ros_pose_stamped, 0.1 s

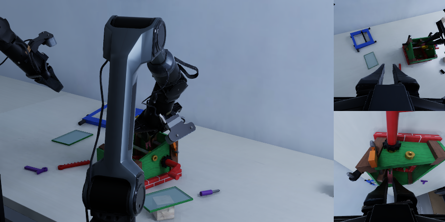R 362 -56 106, 25 54 -81, -97 17 -18, 13. L 292 210 209, 62 -25 -74, -36 -93 1, 23. Camera -577 -894 577, 73 61 -31, 64 -77 0
right_pose: {position: {x: 0.3625, y: -0.0560, z: 0.1059}, orientation: {x: -0.631, y: 0.711, z: 0.123, w: 0.285}}
right_gripper: {position: 0.0129}
left_pose: {position: {x: 0.2917, y: 0.2105, z: 0.2093}, orientation: {x: 0.917, y: -0.170, z: 0.353, w: 0.070}}
left_gripper: {position: 0.0229}

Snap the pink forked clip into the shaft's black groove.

right_pose: {position: {x: 0.3598, y: -0.0575, z: 0.1034}, orientation: {x: -0.632, y: 0.712, z: 0.126, w: 0.280}}
right_gripper: {position: 0.0000}
left_pose: {position: {x: 0.2917, y: 0.2106, z: 0.2093}, orientation: {x: 0.918, y: -0.170, z: 0.353, w: 0.070}}
left_gripper: {position: 0.0226}
